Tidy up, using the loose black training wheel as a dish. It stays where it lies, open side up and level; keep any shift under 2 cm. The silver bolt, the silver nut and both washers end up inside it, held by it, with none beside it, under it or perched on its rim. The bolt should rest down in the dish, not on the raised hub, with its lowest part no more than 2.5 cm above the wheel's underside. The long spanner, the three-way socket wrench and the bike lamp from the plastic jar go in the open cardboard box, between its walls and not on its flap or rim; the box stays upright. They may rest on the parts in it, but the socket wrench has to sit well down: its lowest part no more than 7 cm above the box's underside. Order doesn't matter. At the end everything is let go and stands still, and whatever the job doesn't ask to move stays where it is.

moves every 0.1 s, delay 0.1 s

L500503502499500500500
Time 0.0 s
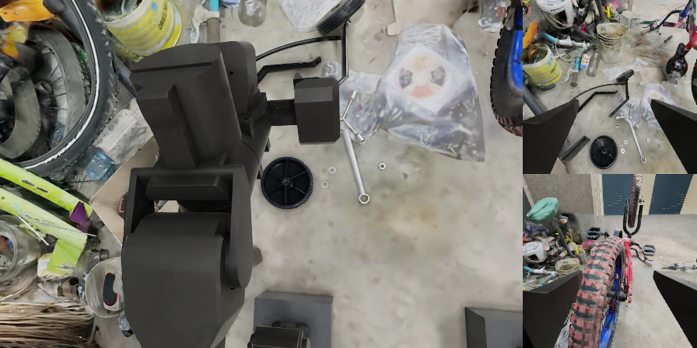C573 R573550290500520598600502499086 L478591298505563577600497496086

L502514508495500500500
L504527515490500500500
L506541520485501500500
L508552523481501500500
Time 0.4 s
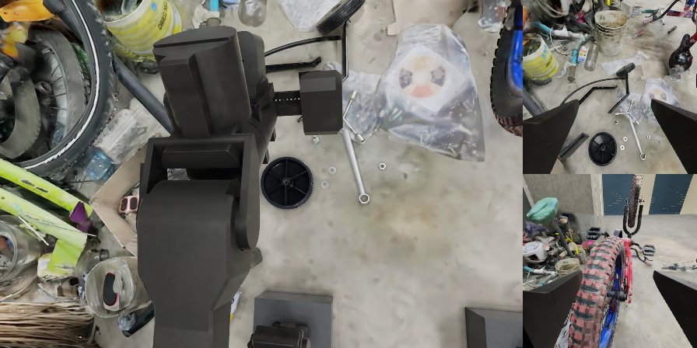C573 R573550290500520598600502499086 L479601304505572569600496496086

L510563523478500500500
L510572520476500501500
L510577514475500501500
L510579508475501501500
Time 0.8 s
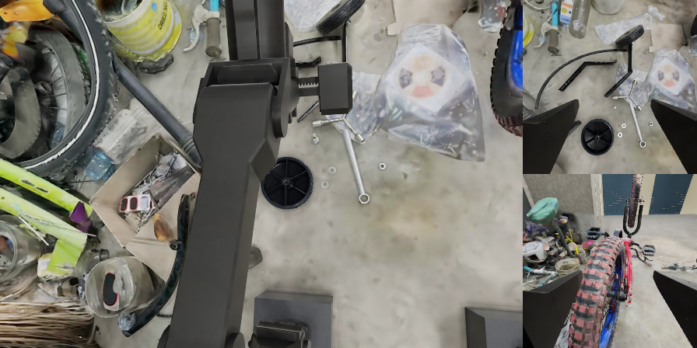C573 R573550290500520598600502499086 L483630311505591541600496497086

L509577502475500502500
L508573497477500503500
L507564493480500503500
L505554490483500502500
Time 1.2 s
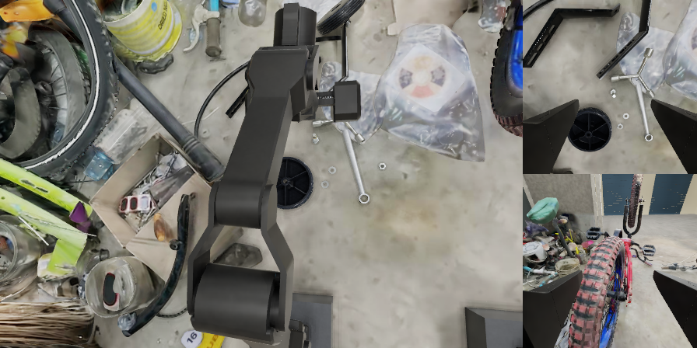C573 R573550290500520598600502499086 L487661309501599510600499498086

L503540491488500501500
L502524494493500501500
L501509498
hold
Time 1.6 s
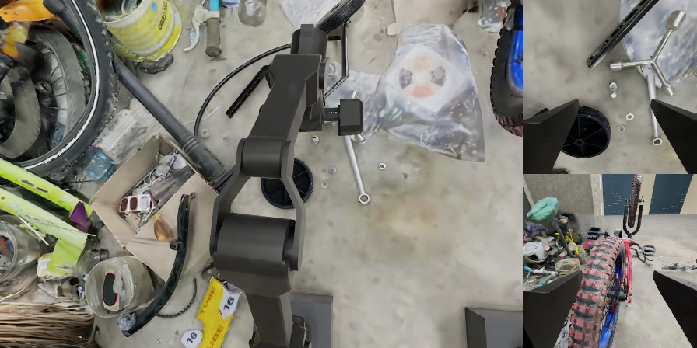C573 R573550290500520598600502499086 L487672306500600498600500498086

hold
hold
hold
hold
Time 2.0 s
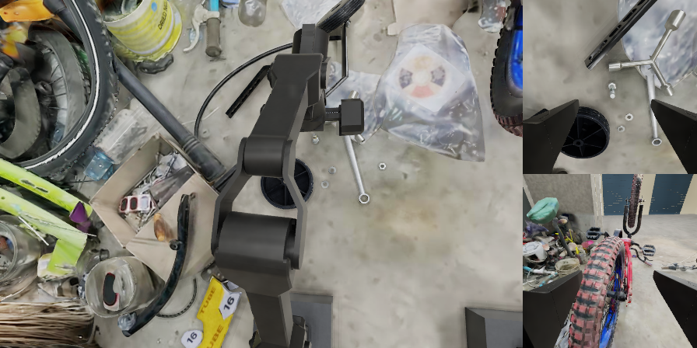C573 R573550290500520598600502499086 L487672306500600498600500498086

hold
hold
hold
hold
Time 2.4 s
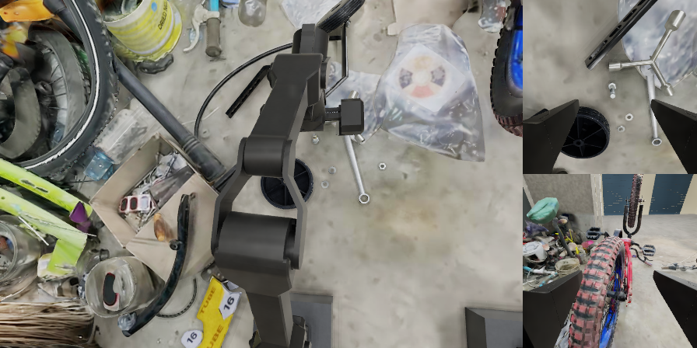C573 R573550290500520598600502499086 L487672306500600498600500498086

hold
hold
hold
L499506500500500500460
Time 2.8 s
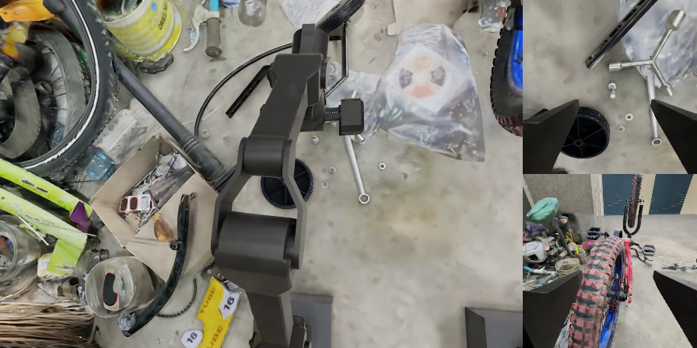C573 R573550290500520598600502499086 L487672306500600498600500498086

L499511500500501500460
L499513500500501500460
L499513500500500500476
L500514499
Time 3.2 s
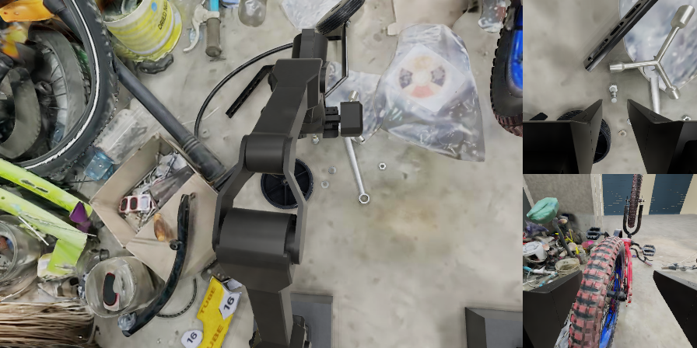C573 R573550290500520598600502499086 L487676307500600499600500498026

L500515499
L500510500
L500505500
hold
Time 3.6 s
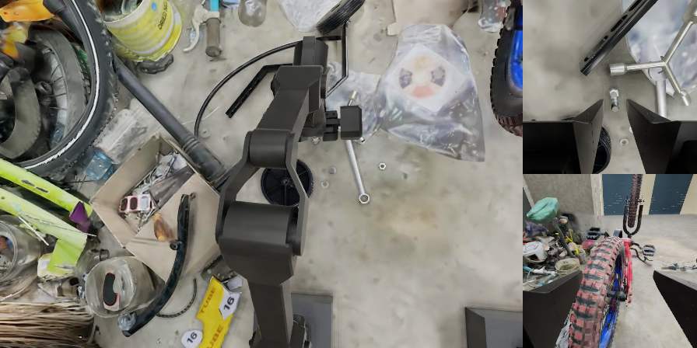C573 R573550290500520598600502499086 L487680306500600498600500498026

L500500500500500500474
L500500499500500500474
L500500500500500500489
L500500500500500500495
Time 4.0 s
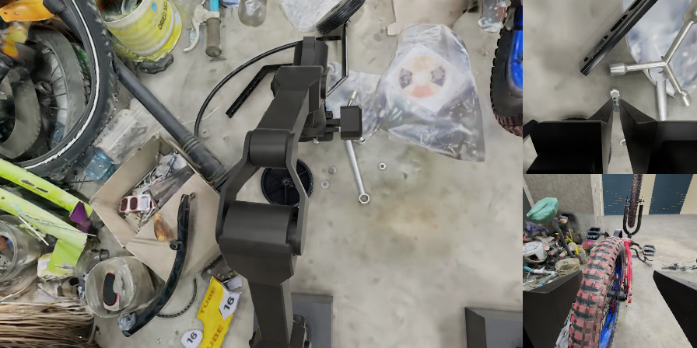C573 R573550290500520598600502499086 L487680306500600498600500498005

hold
hold
L500494500
L500488499
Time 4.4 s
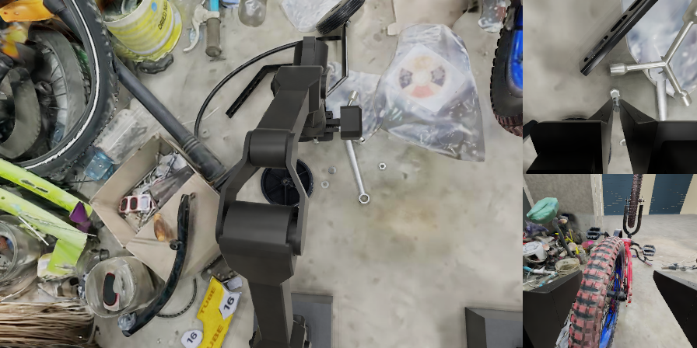C573 R573550290500520598600502499086 L487680306500600498600500498005

L500485500
L500485500
L500485500
L500484500
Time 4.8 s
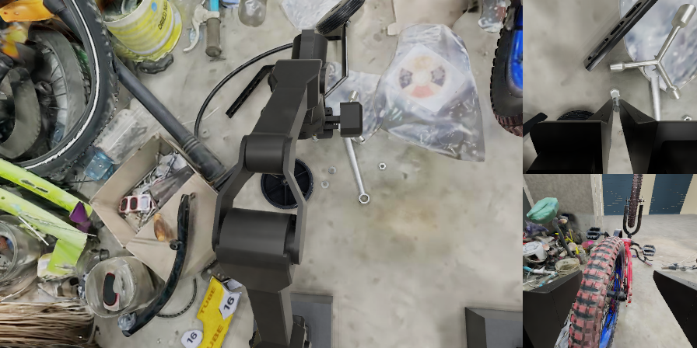C573 R573550290500520598600502499086 L487674306500600498600500498005

L500484500
L500488500
L500495500
hold
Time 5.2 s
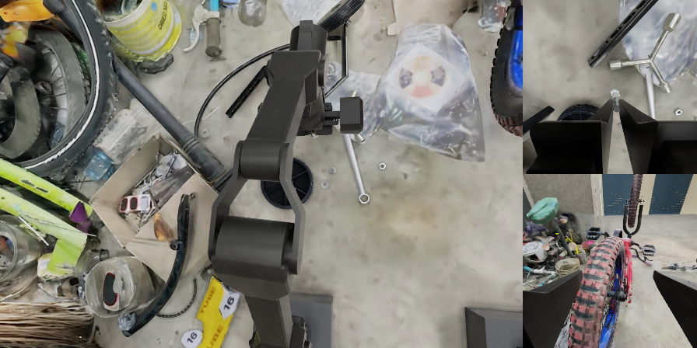C573 R573550290500520598600502499086 L487669306500600498600500498005

hold
hold
hold
hold
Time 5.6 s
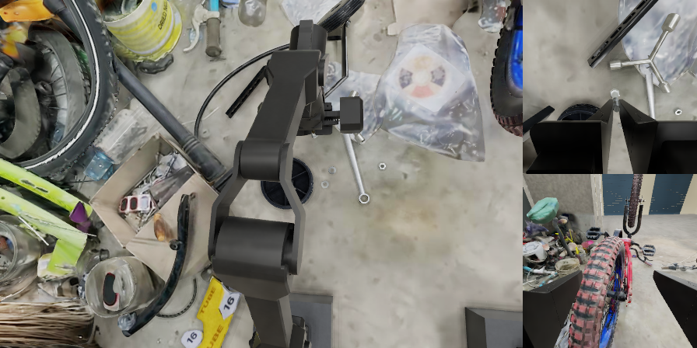C573 R573550290500520598600502499086 L487669306500600498600500498005

hold
L485502492497500499495
L454505472490500497495
L433507454486500494496
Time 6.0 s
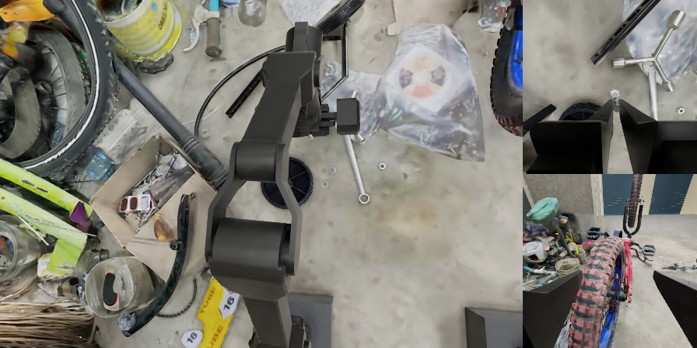C573 R573550290500520598600502499086 L480670303502600494600498498005

L446506456488500494496
L477502478495500496496
L497500495
hold
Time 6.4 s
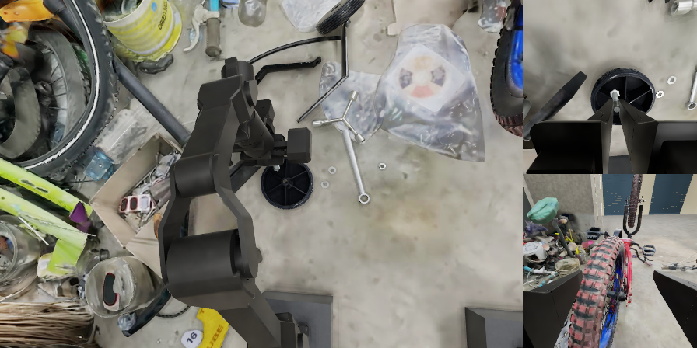C573 R573550290500520598600502499086 L466671291508598483600492499005

hold
hold
L500505501
L500510503
L499512502
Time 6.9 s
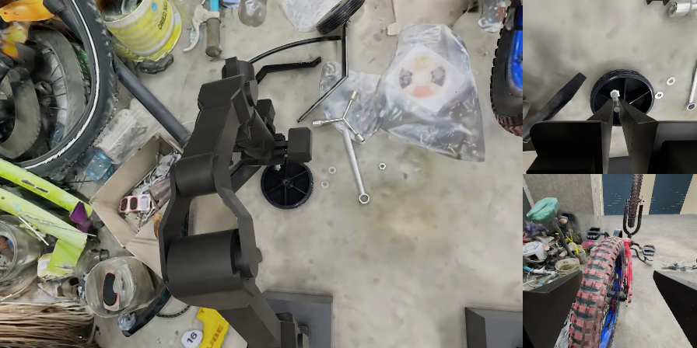C573 R573550290500520598600502499086 L466673292508598483600492498005

L499512501
L500508501
L499507502
L499507502
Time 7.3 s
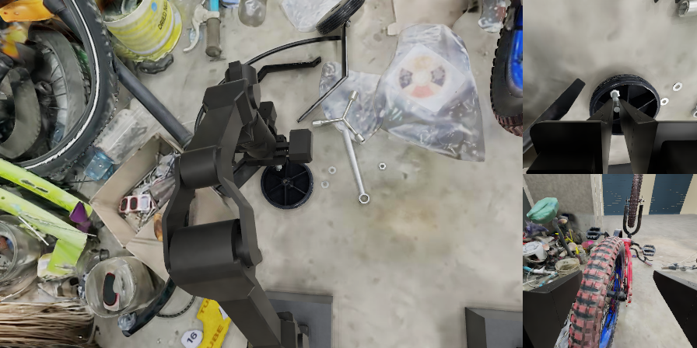C573 R573550290500520598600502499086 L466677292508598483600492498005

L499506503
L499505502
L499502501
hold
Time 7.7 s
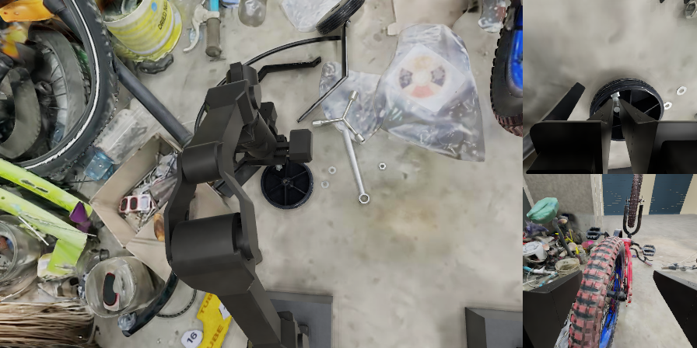C573 R573550290500520598600502499086 L465679293508598483600492499005

L500500500500500500521
L500500500500500500521
L500500500500500500519
hold
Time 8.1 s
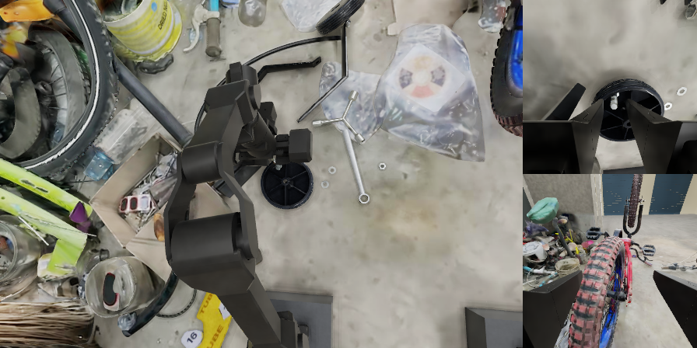C573 R573550290500520598600502499086 L465678293508598483600492499028

hold
hold
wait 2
L499494501
L499488501
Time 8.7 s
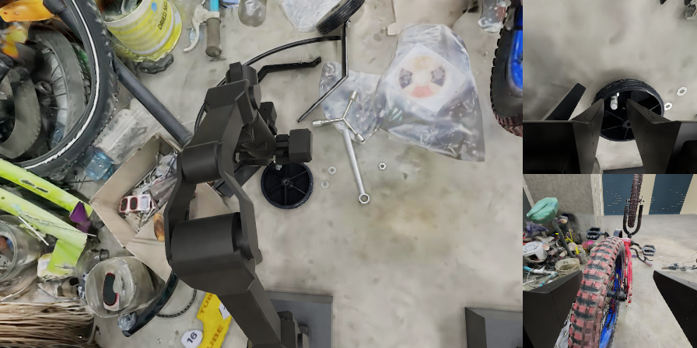C573 R573550290500520598600502499086 L465678293508598484600492499027

L499485502
L499485503
L499491502
L499496501
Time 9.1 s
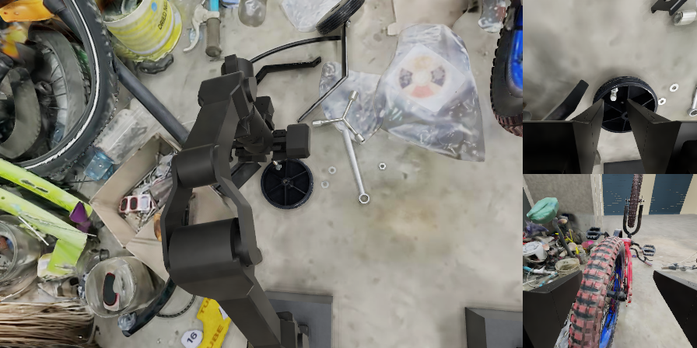C573 R573550290500520598600502499086 L465673293508598483600492499027

L500500500
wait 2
L506501502
L523503505502501502500
L545506508503501504500
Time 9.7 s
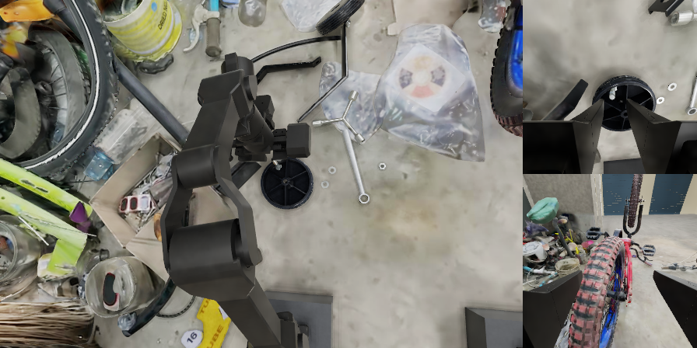C573 R573550290500520598600502499086 L468673294507598484600493498027

L564509507504500505500
L577510503505499504500
L583512495506499503500
L582511488507500501500
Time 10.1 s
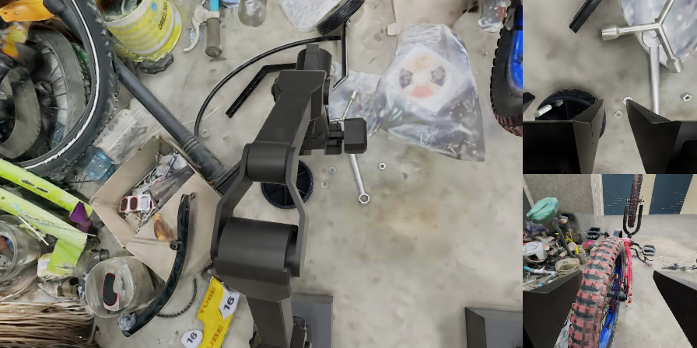C573 R573550290500520598600502499086 L497677296501600491600499498027

L574509483506500500500
L557507482504500500500
L534505487503499500500
L513503494
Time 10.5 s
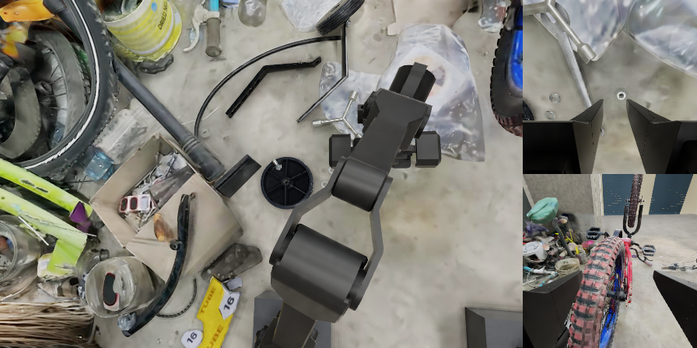C573 R573550290500520598600502499086 L521679289500600498600500497027

L502501498
hold
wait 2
L500506501
L499512501
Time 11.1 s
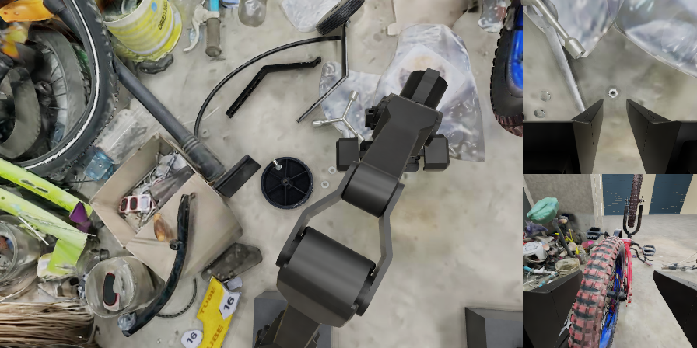C573 R573550290500520598600502499086 L521680289500600499600500498027

L499515501
L499514500
L499510500
L499507499
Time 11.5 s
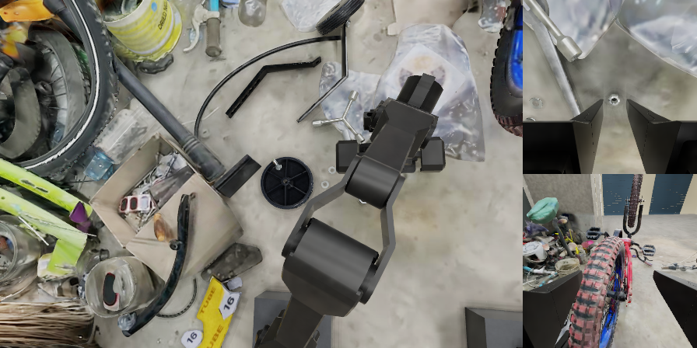C573 R573550290500520598600502499086 L521685289500600499600500498027

L500507500
L500505500
L499503500
L500501499500500500473
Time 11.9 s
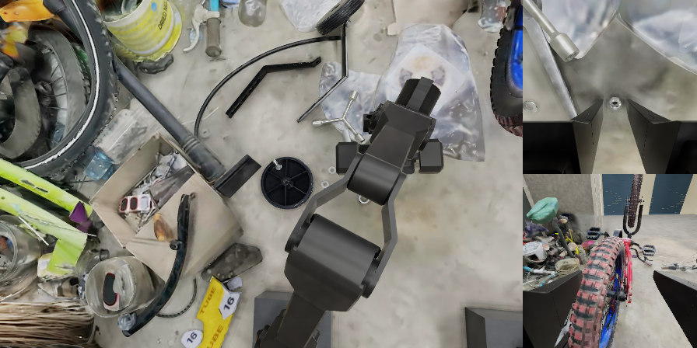C573 R573550290500520598600502499086 L521687289500600499600500498027

L500500500500500500473
L500500500500500500488
L500500500500500500490
L500501500500500500490
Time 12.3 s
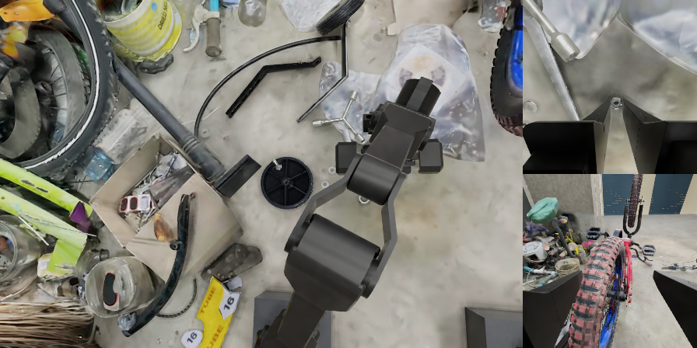C573 R573550290500520598600502499086 L521687289500600499600500498011

L500500500500500500490
L500494499
L500488499
L500484501
L500485500
L500485501
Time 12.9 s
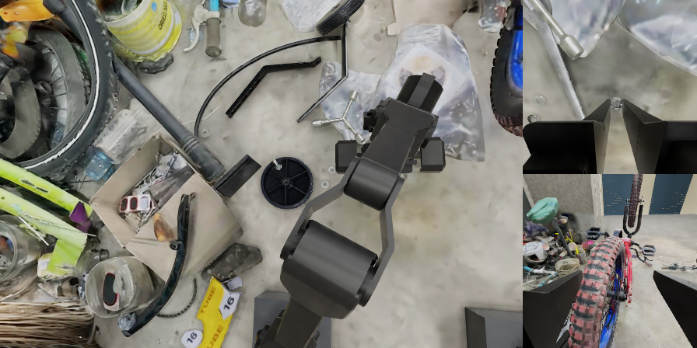C573 R573550290500520598600502499086 L521682289500600499600500498011

L500485500
L500490500
L500496500
hold
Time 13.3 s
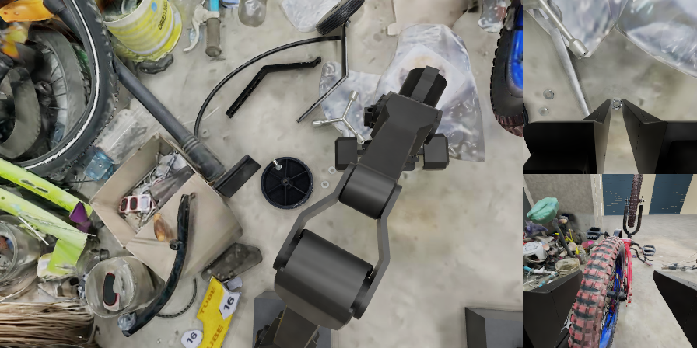C573 R573550290500520598600502499086 L521678289500600499600500498011

hold
L498500501
L491500501500503500490
L482500502500506500490
L473499502500508500490
L467499501500510501490
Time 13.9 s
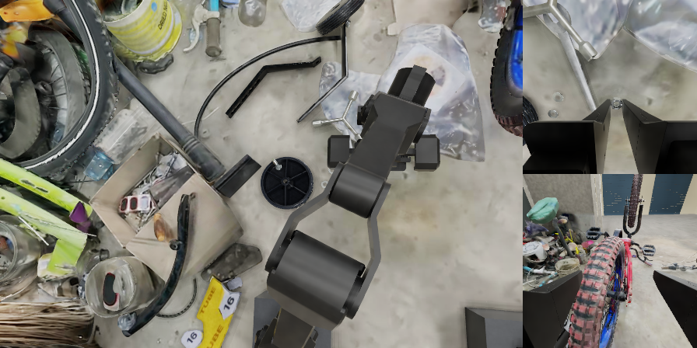C573 R573550290500520598600502499086 L514678290500600499600500492011

L462499499500512501490
L459500496500513501490
L458500494500513500490
L459500492500513500490
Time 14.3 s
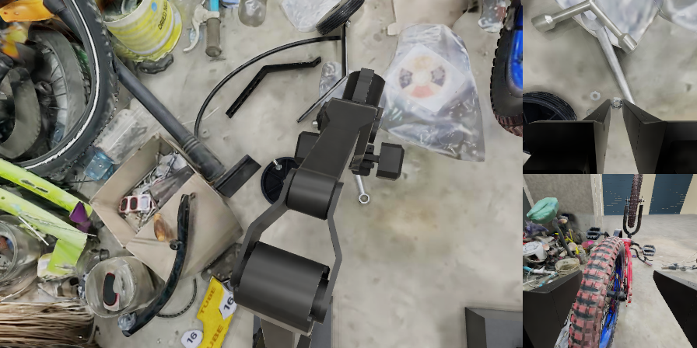C573 R573550290500520598600502499086 L499678289499600498597500475011

L461500490500513501490
L465501489501512501490
L469501488501511501490
L474501489500509500490
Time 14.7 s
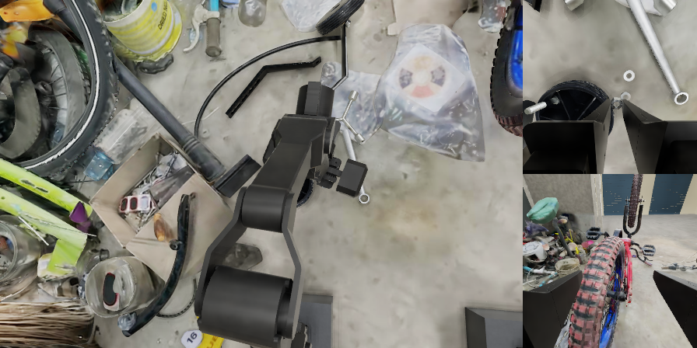C573 R573550290500520598600502499086 L485678285499600499591500459011

L481500492500507500490
L490500495500505500490
L497500497
hold
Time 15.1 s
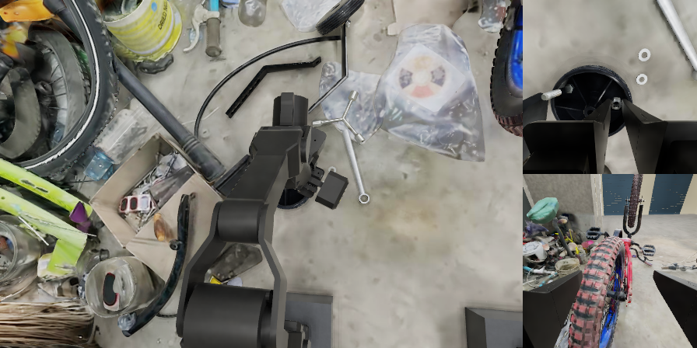C573 R573550290500520598600502499086 L480678283499600499588500453011

hold
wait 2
L500502500
L499504500
L500505500
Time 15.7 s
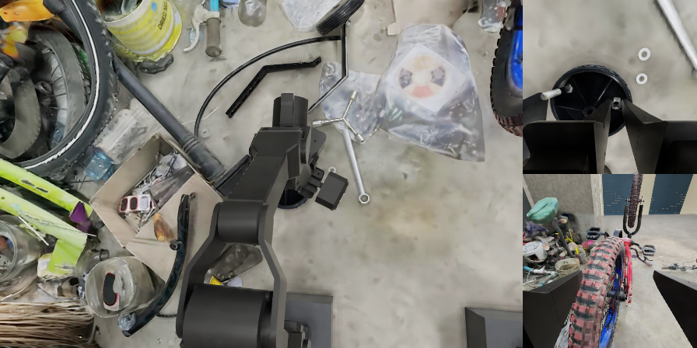C573 R573550290500520598600502499086 L480678283499600499588500453010

L500505500
L500505500
L500503500500500500516
L500501499500500500516
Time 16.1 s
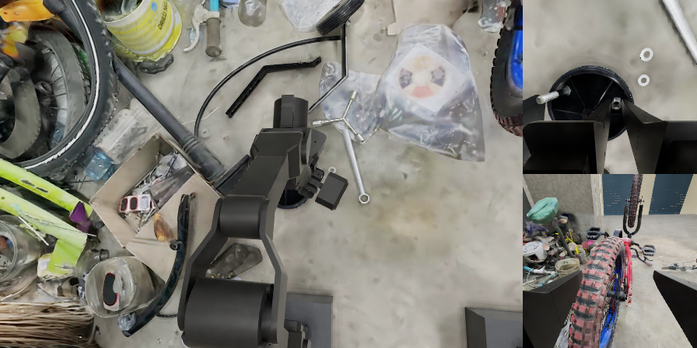C573 R573550290500520598600502499086 L480680283499600499588500453011

L500500500500500500515
hold
hold
hold
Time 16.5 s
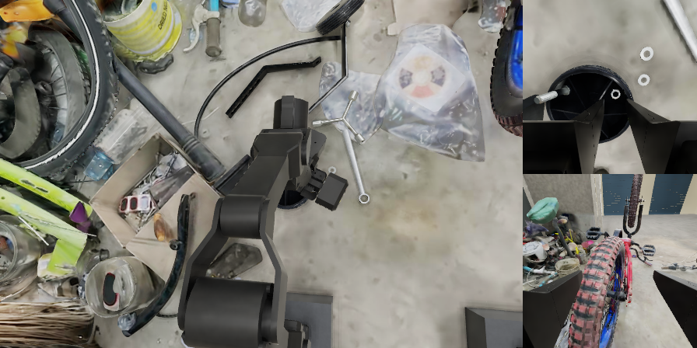C573 R573550290500520598600502499086 L480680283499600499588500453026

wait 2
L500494500
L500488500
L500491501
L500497500
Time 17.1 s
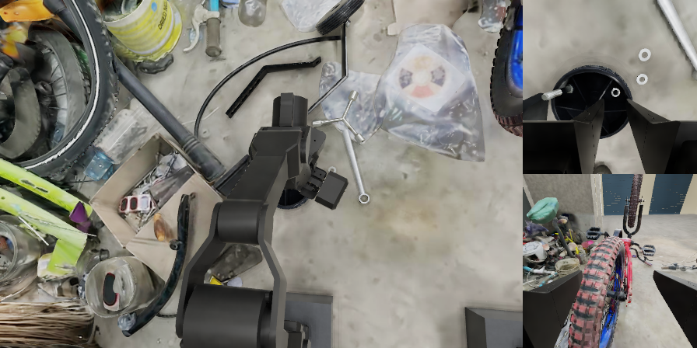C573 R573550290500520598600502499086 L480677283499600499588500453026

hold
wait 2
L503501499500504500500
L512502500500514500500
L522505499500525501500
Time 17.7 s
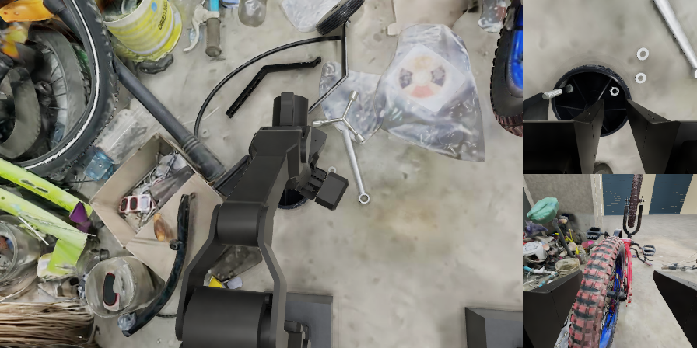C573 R573550290500520598600502499086 L482677283499600499584500447026

L528506499500531501500
L526506498500529501500
L518505498500520500500
L508502499500509500500
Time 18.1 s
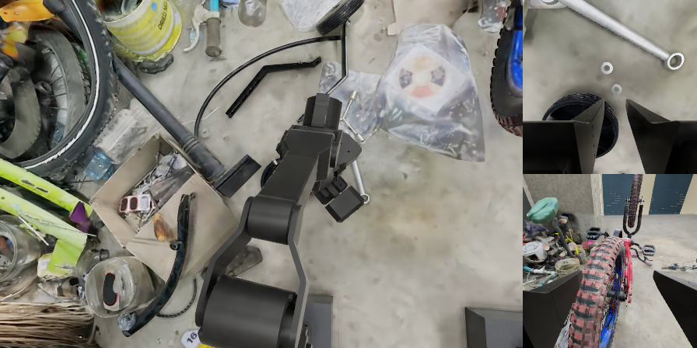C573 R573550290500520598600502499086 L493679282499600499558500419026

hold
hold
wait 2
L499506501
L499512501
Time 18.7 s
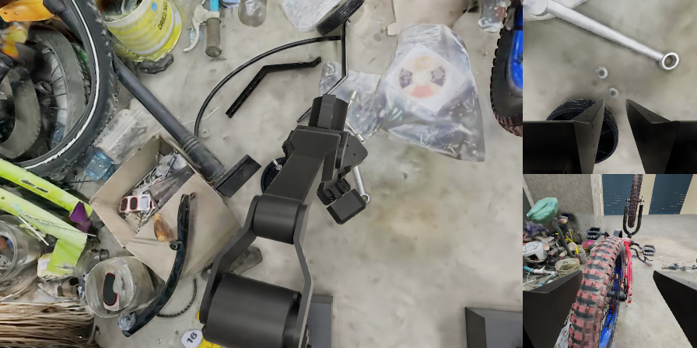C573 R573550290500520598600502499086 L493680282498600499557500418026

L499515501
L500514500
L500511500
L500509500
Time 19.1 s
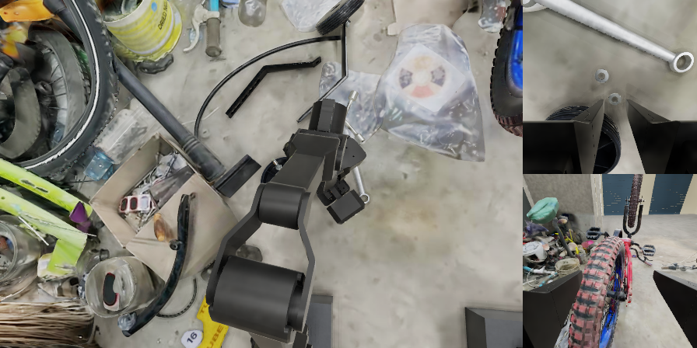C573 R573550290500520598600502499086 L493685282498600499557500418026

L500508500
L500505500
hold
L500501499500500500474
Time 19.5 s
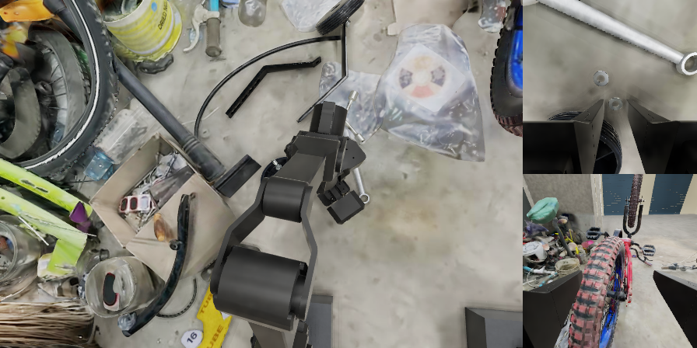C573 R573550290500520598600502499086 L493687282499600499557500418026

L500501499500500500474
L499501499500500500487
L500500499500500500488
L500500499500500500488
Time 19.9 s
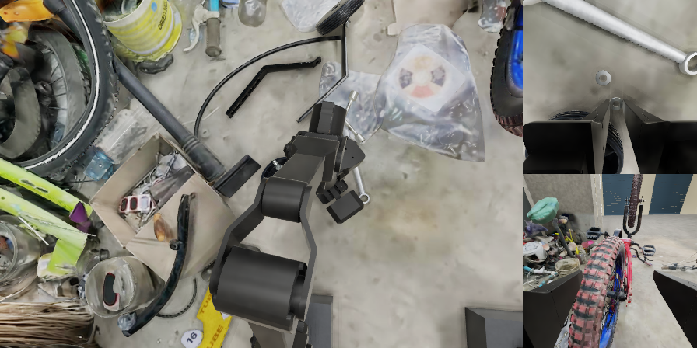C573 R573550290500520598600502499086 L493687283498600500557501418013

L500501499499500500488
L500494499
L500488500
L500484501
L500484502
L500484502
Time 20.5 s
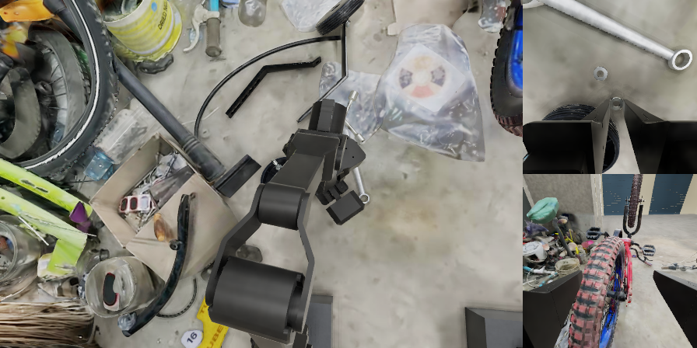C573 R573550290500520598600502499086 L493683282498600498557500418013

L500484502
L500489502
L500495502
L500498502
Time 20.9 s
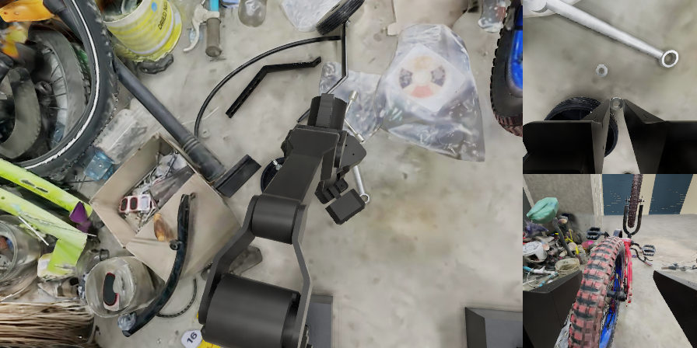C573 R573550290500520598600502499086 L493679282498600498557500418012

L500499502
L500499502
L500498502
L500499502
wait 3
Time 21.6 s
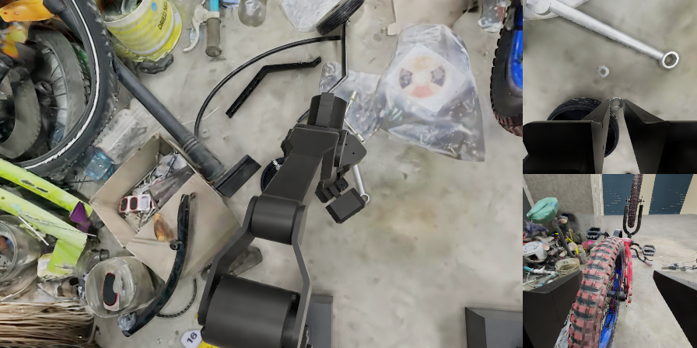C573 R573550290500520598600502499086 L493679282498600499557500418012

hold
L490499497500491500490
L466497489500473499490
L449497479500459499490
L457498480500464500490
L481500490500482500490
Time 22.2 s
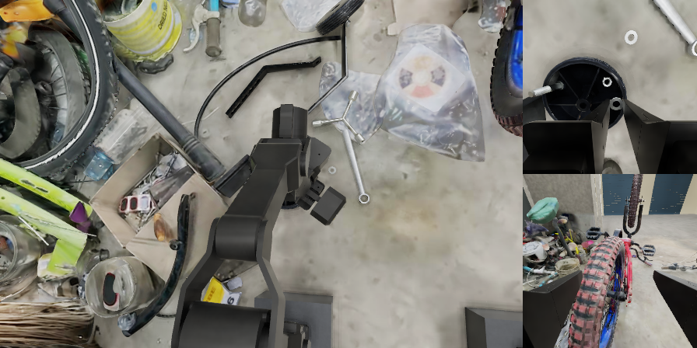C573 R573550290500520598600502499086 L476677276499600499587500450012

L497500497500496500490
hold
hold
hold
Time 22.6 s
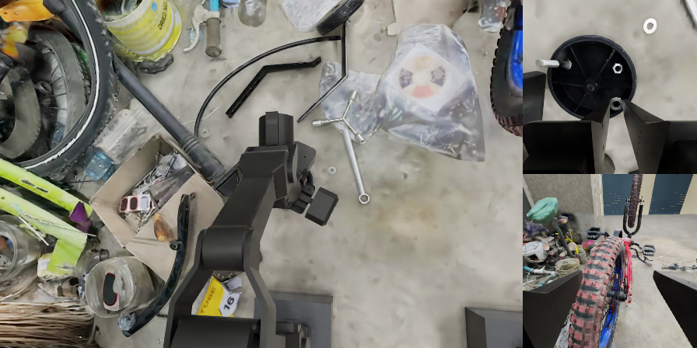C573 R573550290500520598600502499086 L475677276499600499588501453012

hold
L500502499
L500504500
L500505500
L499505500
L499505500
L500503500500500500514
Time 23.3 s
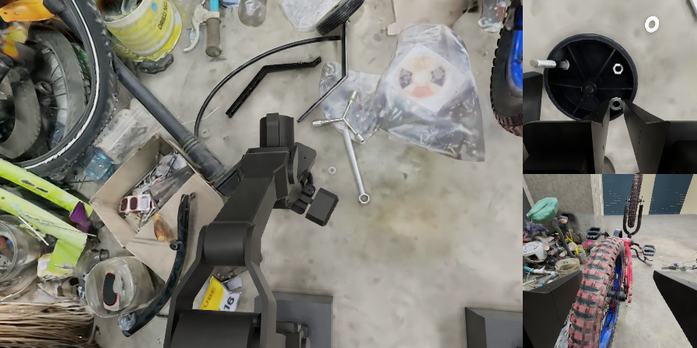C573 R573550290500520598600502499086 L475679276499600499588501453012

L500501500500500500514
L500500499500500500513
hold
hold
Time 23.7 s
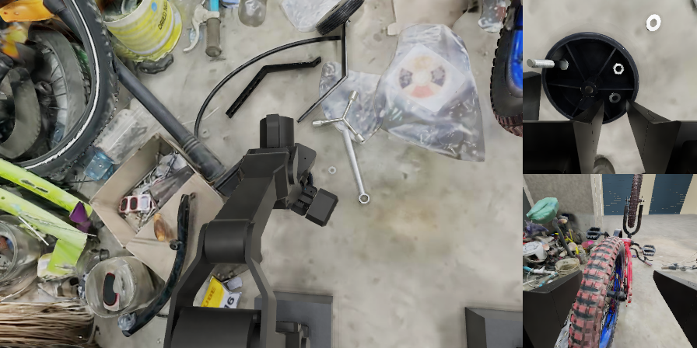C573 R573550290500520598600502499086 L475680276499600499588501453025

hold
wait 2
L500495500
L500488500
L500490500
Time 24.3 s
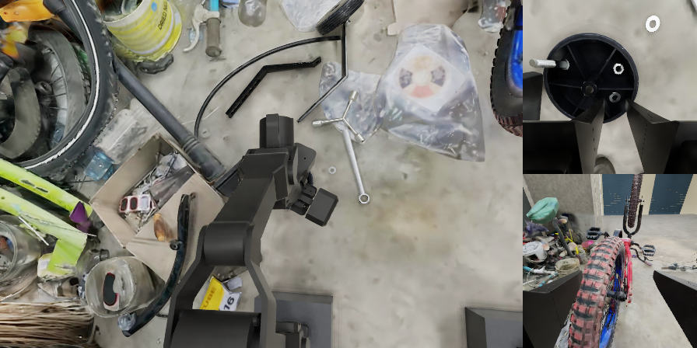C573 R573550290500520598600502499086 L475678276499600500588501453025

L500497500
hold
hold
hold
